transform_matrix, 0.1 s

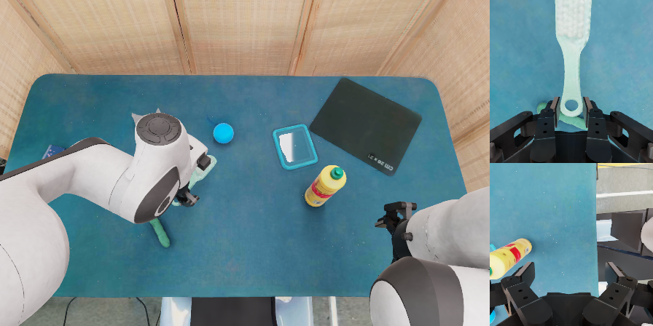R 325 -256 305, -1 2 -100, -100 1 1, 85. L 439 175 114, -9 10 -99, -53 -85 -3, 28. Camera 263 0 860, 35 1 -94, 8 -100 2
right matrix: -0.012 -1.000 -0.006 0.325 -1.000 0.012 0.017 -0.256 -0.016 0.006 -1.000 0.305; gripper: 0.085
left matrix: 0.844 -0.528 -0.092 0.439 -0.521 -0.848 0.096 0.175 -0.129 -0.033 -0.991 0.114; gripper: 0.028

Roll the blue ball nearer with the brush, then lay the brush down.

left matrix: 0.662 -0.743 -0.096 0.531 -0.737 -0.669 0.094 0.178 -0.134 0.009 -0.991 0.105; gripper: 0.000
